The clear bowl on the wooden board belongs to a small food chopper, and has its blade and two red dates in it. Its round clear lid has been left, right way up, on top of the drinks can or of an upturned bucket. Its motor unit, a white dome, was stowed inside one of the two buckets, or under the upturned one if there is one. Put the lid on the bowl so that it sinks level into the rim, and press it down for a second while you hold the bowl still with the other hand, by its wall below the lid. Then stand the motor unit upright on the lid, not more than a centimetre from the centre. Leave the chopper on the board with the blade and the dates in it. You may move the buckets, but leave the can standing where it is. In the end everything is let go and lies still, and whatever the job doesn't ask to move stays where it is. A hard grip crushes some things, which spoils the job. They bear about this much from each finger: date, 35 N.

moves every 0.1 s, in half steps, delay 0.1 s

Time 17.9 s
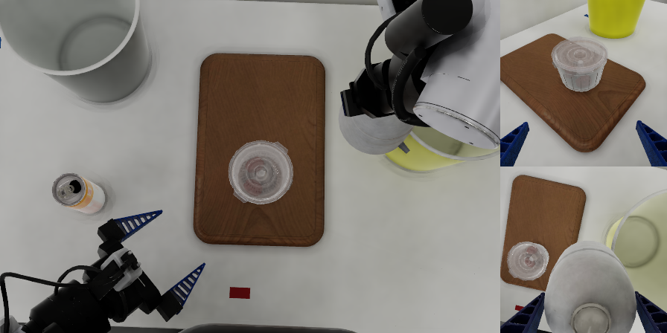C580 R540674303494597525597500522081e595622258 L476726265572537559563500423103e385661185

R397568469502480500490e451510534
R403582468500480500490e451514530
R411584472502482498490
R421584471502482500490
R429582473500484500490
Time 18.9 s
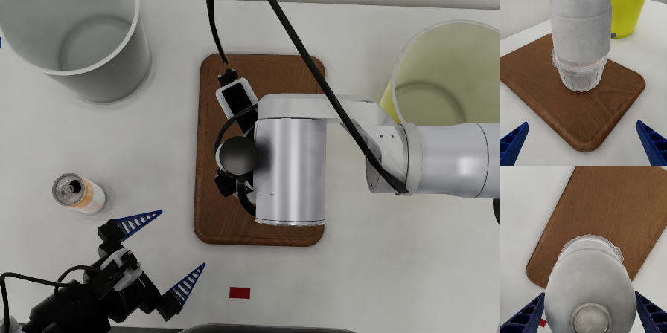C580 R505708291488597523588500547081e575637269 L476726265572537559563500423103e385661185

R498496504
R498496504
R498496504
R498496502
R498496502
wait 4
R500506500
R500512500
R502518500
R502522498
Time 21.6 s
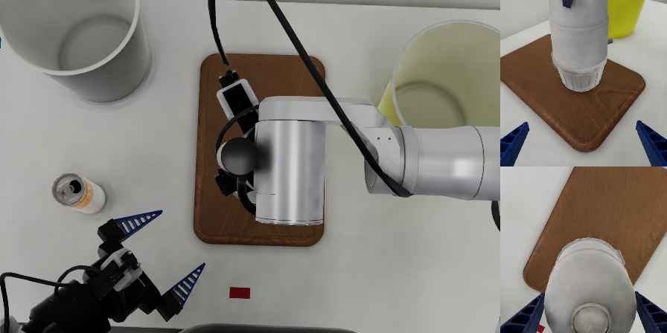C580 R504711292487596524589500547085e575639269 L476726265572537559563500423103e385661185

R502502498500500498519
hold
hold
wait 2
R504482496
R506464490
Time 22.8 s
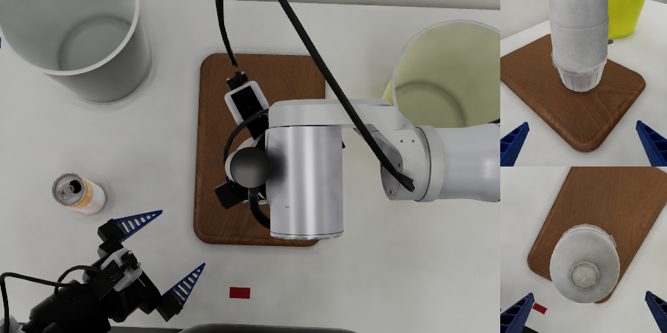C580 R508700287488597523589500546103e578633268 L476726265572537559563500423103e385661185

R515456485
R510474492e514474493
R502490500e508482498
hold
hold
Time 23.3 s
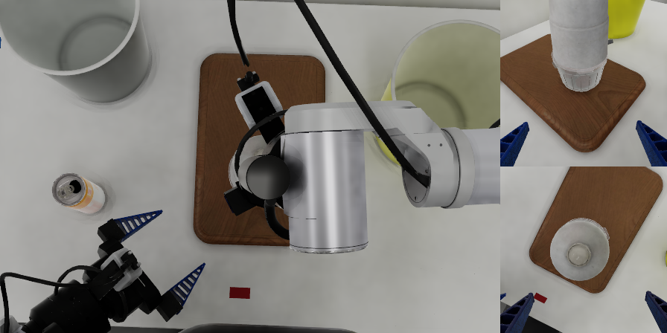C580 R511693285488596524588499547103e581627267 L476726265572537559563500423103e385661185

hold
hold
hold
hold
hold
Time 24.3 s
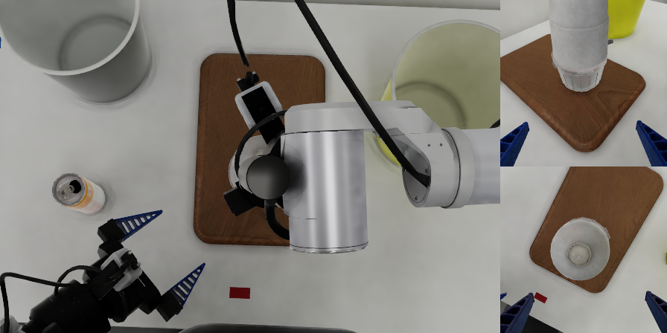C580 R511693285488596524588500547103e581627267 L476726265572537559563500423103e385661185

hold
hold
hold
hold
hold
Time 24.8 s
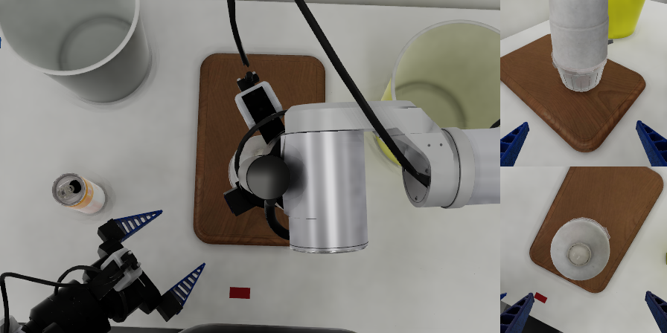C580 R511693285488596524588500547103e581627267 L476726265572537559563500423103e385661185

done
